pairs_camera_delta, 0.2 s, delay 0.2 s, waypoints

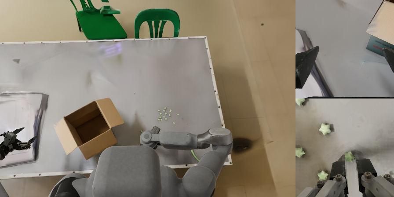R 16 309 1434, 3 32 95, 87 46 -18, 15. L -635 181 1195, 37 -42 83, 87 47 -15, 88. Camera 1453, 1 -39 -92

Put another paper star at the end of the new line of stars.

R: position x=+0 y=-4 z=-4 rotation rx=+0.1 ry=-0.1 rz=-0.1 grip=+14
